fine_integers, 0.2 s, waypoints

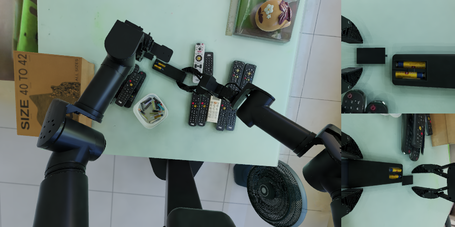R 405 66 22, 28 77 -57, 94 -34 0, 51. L 499 256 20, 3 9 -100, -94 34 0, 43. Camera 330 112 788, -13 -2 -99, 10 -100 0
40529,6569,2213,-19637,-13707,-10205,5117,49942,25560,2036,-17675,25092,840,4307

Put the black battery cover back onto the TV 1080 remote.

40541,6597,2251,-19718,-13735,-10105,981,49975,25614,1487,-17673,25097,840,3879
